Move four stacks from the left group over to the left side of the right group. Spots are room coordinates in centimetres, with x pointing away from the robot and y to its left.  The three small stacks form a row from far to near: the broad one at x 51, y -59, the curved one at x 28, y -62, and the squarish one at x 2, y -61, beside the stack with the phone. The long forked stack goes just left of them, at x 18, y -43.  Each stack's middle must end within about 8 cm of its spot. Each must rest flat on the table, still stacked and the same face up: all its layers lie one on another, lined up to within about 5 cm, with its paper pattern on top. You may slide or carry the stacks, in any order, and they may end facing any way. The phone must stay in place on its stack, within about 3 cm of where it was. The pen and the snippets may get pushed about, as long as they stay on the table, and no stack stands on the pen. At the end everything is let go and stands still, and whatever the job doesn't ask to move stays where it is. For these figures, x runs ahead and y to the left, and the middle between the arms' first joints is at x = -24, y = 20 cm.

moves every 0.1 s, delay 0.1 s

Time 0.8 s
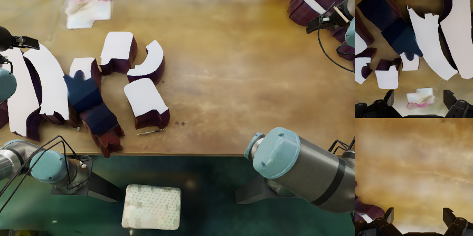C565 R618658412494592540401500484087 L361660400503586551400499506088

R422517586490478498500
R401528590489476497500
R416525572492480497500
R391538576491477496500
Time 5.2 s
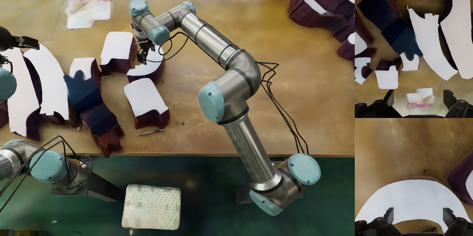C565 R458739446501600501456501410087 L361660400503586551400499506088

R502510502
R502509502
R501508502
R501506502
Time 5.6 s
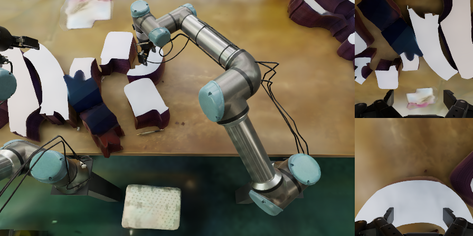C565 R459742447500600501455501411087 L361660400503586551400499506088

R501505502
R501505501
R501505501
R500505501
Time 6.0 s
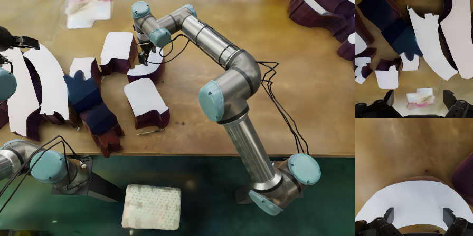C565 R459743447500600501455501411087 L361660400503586551400499506088

R500505501
R500505500
R500505500
R500505500
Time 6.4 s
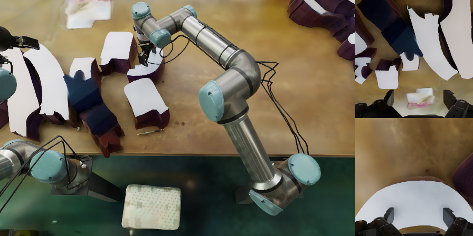C565 R459744447500600501455501411087 L361660400503586551400499506088

R500505500
R500505500
R500505500
R500505500
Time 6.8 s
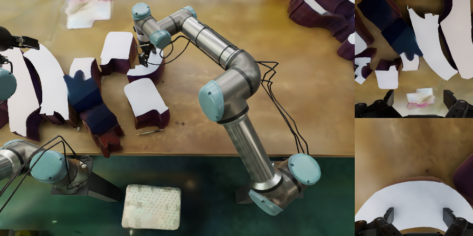C565 R459745447500600501455501411087 L361660400503586551400499506088

R500505500
R500504500
R500503500
hold
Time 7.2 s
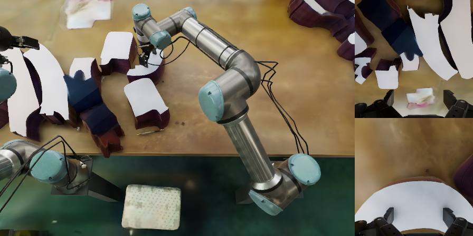C565 R459746447500600501455501411087 L361660400503586551400499506088

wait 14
R500505500
R500505500
R500505500
R500505500
R502505500
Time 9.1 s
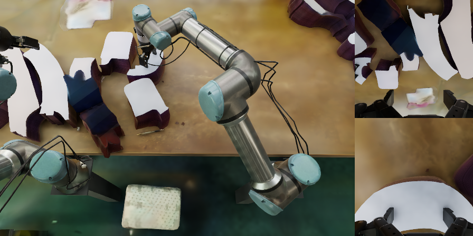C565 R459747447500600501455501411088 L361660400503586551400499506088

R505505500499501499500
R510505501
R515504501499502499500
R521504502499503499500
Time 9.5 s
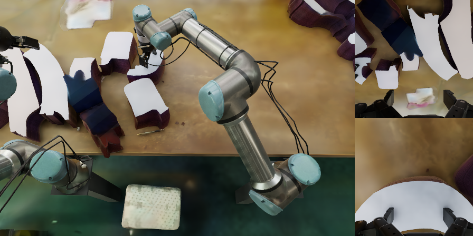C565 R459747447500600501455501411088 L361660400503586551400499506088

R525504502499504499500
R527504502500504499500
R527504501500504499500
R527504501499504499500
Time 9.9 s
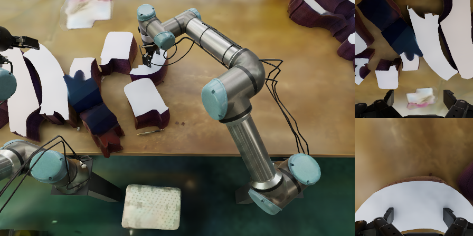C565 R464747448500600501452501412088 L361660400503586551400499506088

R528504501499503499500
R528503501499503499500
R528503500499503499500
R528503500499503499500
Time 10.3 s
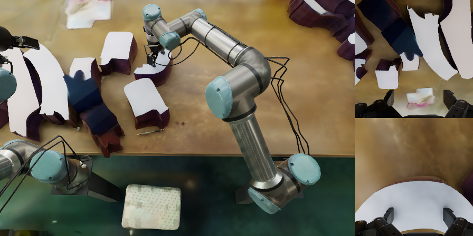C565 R469747448500600501450501413088 L361660400503586551400499506088

R528503500499503499500
R528503500
R526504500
R526504499499502499500
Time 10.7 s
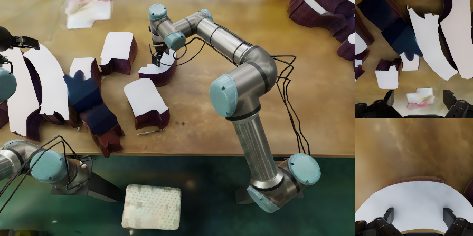C565 R475747448500600501448501415088 L361660400503586551400499506088

R526504499
R527503499499502499500
R528503499499503499500
R528503498
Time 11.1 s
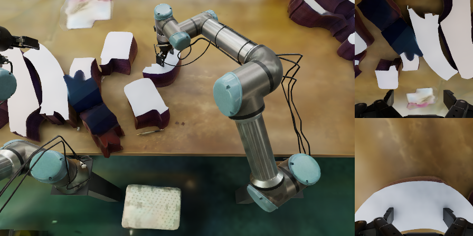C565 R481747448500600501447501415088 L361660400503586551400499506088

R528503498
R528503498
R526503498500502499500
R526503498
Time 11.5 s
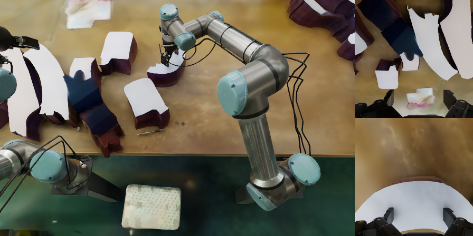C565 R487747448500600501445501416088 L361660400503586551400499506088

R526503498
R527503498
R528503498499502499500
R528503498
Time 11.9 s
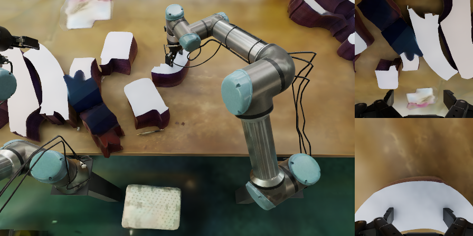C565 R492747447500600502444501417088 L361660400503586551400499506088

R528503498
R528503498
R526503498
R526503497
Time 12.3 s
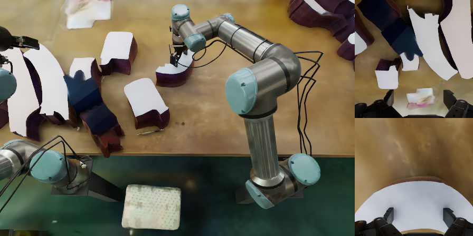C565 R498747447500600501443501418088 L361660400503586551400499506088

R526503497499501499500
R527503496
R527503496
R527503496499502499500
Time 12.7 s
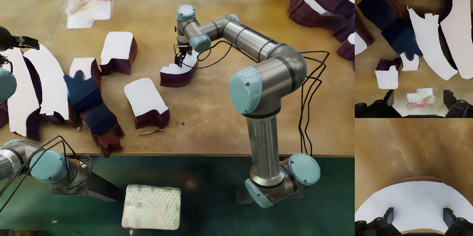C565 R504747447500600501443501418088 L361660400503586551400499506088

R528503496
R528503497
R526503497
R526503497
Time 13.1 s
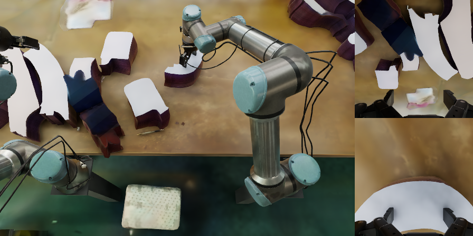C565 R510747446500600501442501419088 L361660400503586551400499506088

R526503496
R527503496
R527503496
R528503496
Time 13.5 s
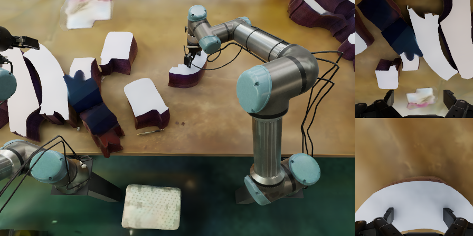C565 R515747445500600501442501419088 L361660400503586551400499506088

R528503496499501500500
R528502496
R526502496
R525502496
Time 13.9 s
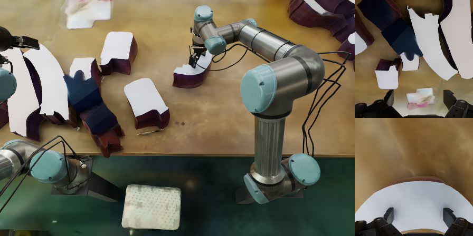C565 R521747444500600501441501419088 L361660400503586551400499506088

R525502496
R526503496
R527503496
R527503496499501499500
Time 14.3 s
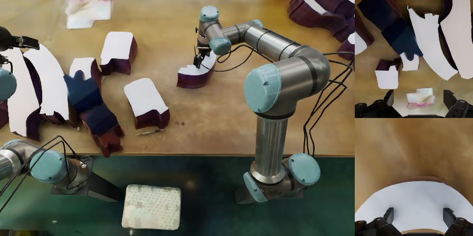C565 R527747444500600501441501419088 L361660400503586551400499506088

R527502495
R527502495
R526502495
R526502496
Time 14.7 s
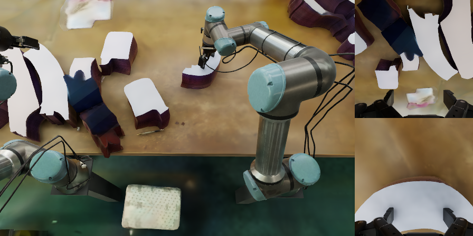C565 R533747443500600501441501420088 L361660400503586551400499506088

R526502496
R527502496
R527502496500501499500
R527502496
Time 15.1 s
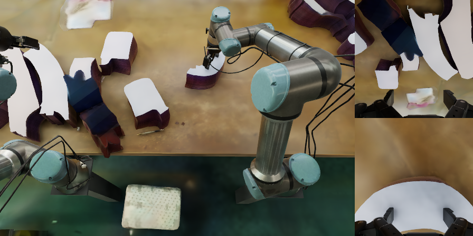C565 R538747442500600501440501420088 L361660400503586551400499506088

R527502496
R528502496
R526502496
R526502496
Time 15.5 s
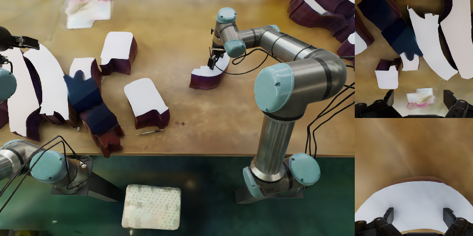C565 R544747441500600502440501420088 L361660400503586551400499506088

R526502496499501499500
R526502496
R527502496
R527502496
